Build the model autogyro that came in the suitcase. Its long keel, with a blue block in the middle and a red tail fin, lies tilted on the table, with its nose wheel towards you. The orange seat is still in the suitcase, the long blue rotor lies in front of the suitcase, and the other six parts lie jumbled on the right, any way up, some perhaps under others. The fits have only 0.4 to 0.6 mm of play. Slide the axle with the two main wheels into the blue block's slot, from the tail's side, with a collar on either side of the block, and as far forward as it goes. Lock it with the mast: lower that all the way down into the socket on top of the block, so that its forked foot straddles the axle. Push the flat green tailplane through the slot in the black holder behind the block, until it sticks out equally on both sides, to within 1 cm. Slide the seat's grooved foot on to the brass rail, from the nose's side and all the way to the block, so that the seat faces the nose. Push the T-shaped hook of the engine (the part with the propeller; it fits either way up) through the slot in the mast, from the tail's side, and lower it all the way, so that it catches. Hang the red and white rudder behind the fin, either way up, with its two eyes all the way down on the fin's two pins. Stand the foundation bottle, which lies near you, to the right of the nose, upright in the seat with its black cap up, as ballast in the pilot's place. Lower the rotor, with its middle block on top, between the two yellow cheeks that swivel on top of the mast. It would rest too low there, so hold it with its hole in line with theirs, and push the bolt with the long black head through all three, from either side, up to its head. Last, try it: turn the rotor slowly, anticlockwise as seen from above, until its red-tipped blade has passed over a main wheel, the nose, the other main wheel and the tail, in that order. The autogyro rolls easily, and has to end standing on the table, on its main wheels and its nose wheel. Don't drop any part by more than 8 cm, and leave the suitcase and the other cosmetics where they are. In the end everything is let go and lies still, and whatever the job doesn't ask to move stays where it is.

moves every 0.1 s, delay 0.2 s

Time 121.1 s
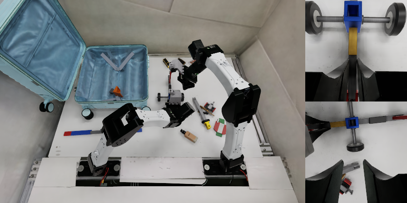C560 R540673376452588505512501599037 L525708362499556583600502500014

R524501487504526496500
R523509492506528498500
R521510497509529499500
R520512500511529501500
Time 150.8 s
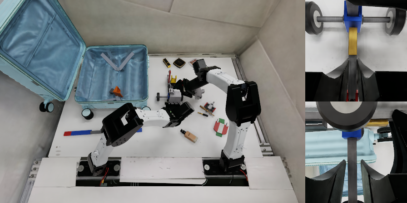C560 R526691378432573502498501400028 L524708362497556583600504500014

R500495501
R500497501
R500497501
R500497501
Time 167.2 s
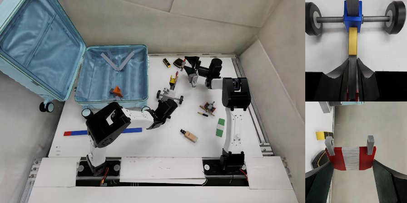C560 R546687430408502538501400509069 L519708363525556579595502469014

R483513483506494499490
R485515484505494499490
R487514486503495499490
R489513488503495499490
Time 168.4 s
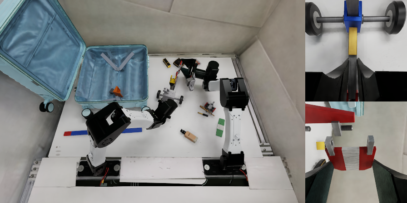C560 R541688426406501534499400502069 L519708363525556579595502469014

hold
R502498501
R502499501
R502499501
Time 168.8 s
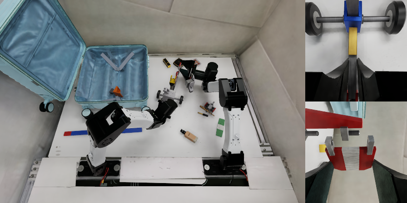C560 R540690425405501532499400501069 L519708363525556579595502469014

R502499501
R502499501
R502499501
R502499501
R502499501
R499500498
R497500496
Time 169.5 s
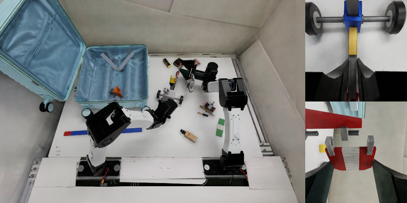C560 R540690425405501532500400502069 L519708363525556579595502469014

R495500494
R496496496
R495495496503500500490
R494498496
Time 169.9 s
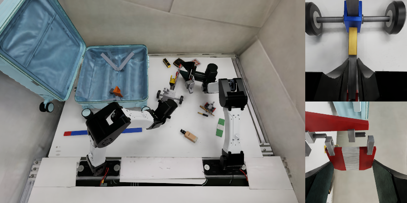C560 R540692424405502532500400504069 L519708363525556579595502469014

R493498496
R493498497
R493499497
R493499497
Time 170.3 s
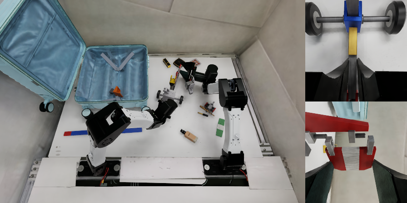C560 R540692423406501533500400501069 L519708363525556579595502469014

R493499498
R494499498
R494499498
R496499499
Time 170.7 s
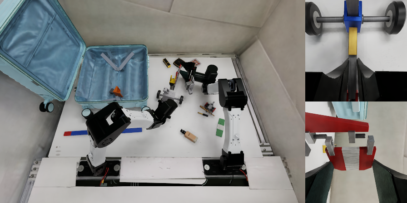C560 R540692423406500533500400501069 L519708363525556579595501469014

hold
hold
R502498500
R502497500
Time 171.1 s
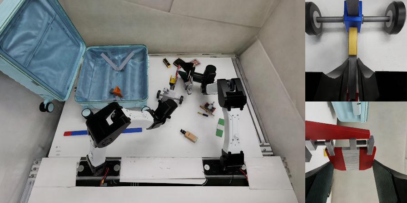C560 R538692422405501532500400502069 L519708363525556579595501469014

R502497500
R502497500
R502497500
R502497500
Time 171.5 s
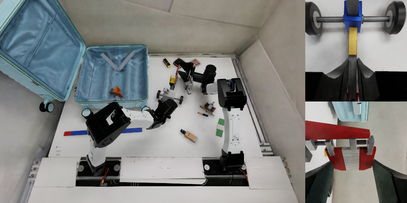C560 R538692422405501533500400503069 L519708363525556579595501469014

R502497500
R501499500
R500501501
R502501500
R505502500
R502503499
R498504498
R496504498
R498505501
R501506501
R503507501
R503507501
R503507501
R501507501
R501507500
R500506500
R500507501
R500507501
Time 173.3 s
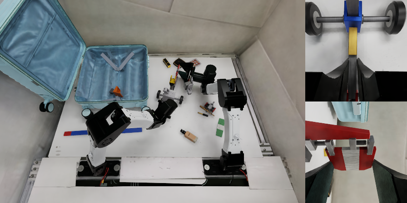C560 R538692422405501532500400502069 L519708363525556579595502469014

R500507501
R500507501
R500504501
R500504501
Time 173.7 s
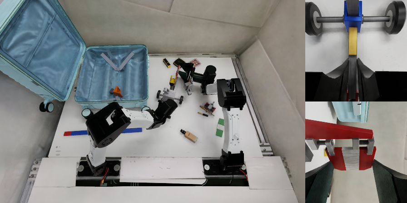C560 R538693422405500532500400500069 L519708363525556579595502469014

R501504501
R501504501
R501504501
R500504500
R500503500
R500503500
R501503500
R501504500
R501507501
R501509500
R501510500
R501513500
R500515500
R500509500
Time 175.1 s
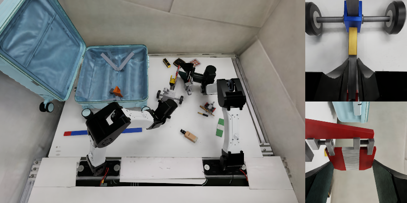C560 R538695422405501532500400501069 L519708363525556579595502469014

R500505500
R501505500
R500504500
R500505500
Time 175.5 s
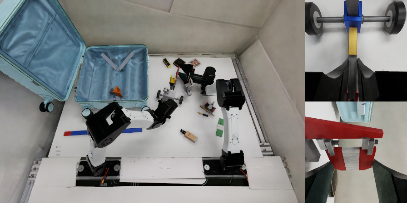C560 R538696422405501532500400501069 L519708363525556579595502469014

R500505500
R501505500
R501505500
R500504500
R500504500
R500504500
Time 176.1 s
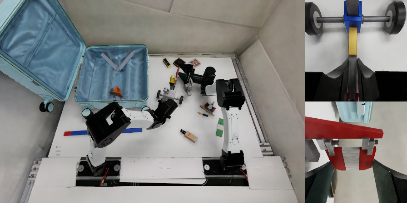C560 R538696423405500531500400500069 L519708363525556579595502469014

R501504499
R500504499
R500504499
R500503499500500500514
R501501500500500500513
R501501500500500500512
R500496500
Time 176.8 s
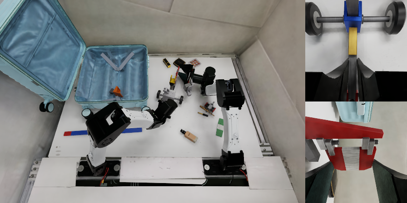C560 R538697423405500532500400500081 L519708363525556579595502469014

R500495500
R500495500
R500495500
R500495500
R499496500
R500496500
R500496500
R500496500
R500496500
R500496500
R500496500
R500496500
R500496500
R512495497499501500500
R524494493498501500500
R530491492494503501500
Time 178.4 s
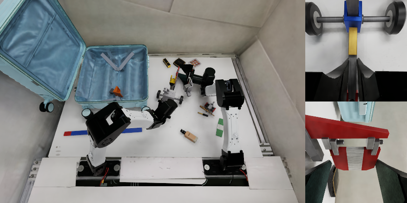C560 R538697422405500532500400500081 L519708363525556579595502469014

R533487493492504502500
R522480497487506504500
R513475501484508505500
R508471504482511506500
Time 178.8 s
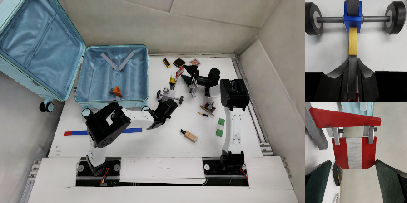C560 R546697419406503533500400508081 L519708363525556579595502469014

R506466506482514506500
R505461505484515506500
R505457504485515507500
R503458502486515507500
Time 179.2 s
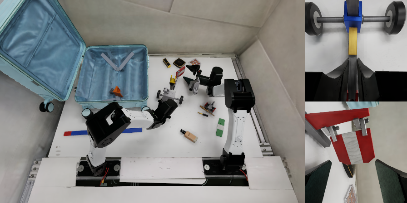C560 R549696418410509543508407537081 L519708363525555579595502469014

R501461499486514507500
R500464496485514507500
R500465494486515507500
R502465491486515507500
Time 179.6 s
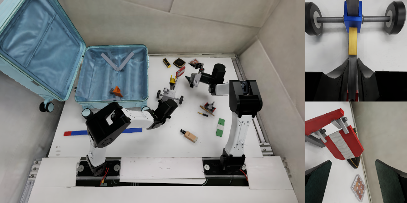C560 R551690416416515552520419555081 L519708363525555579595502469014

R502466490487516507500
R503467488487516507500
R504468486487516507500
R504470484488517507500
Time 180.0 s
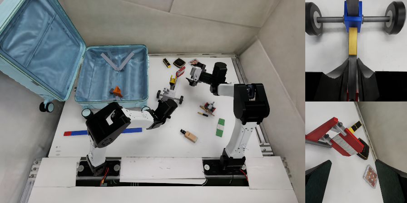C560 R552687410424524560533435568081 L519708363525555579595502469014

R505471482488517507500
R505473480489518507500
R506475480489518507500
R508476478490519507500
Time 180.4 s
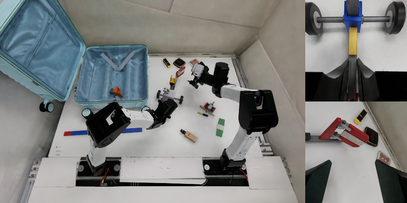C560 R554685402432534565548453574081 L519708363525555579595502469014

R508477477490519507500
R509479475490519507500
R509480475491520506500
R510482473491520506500
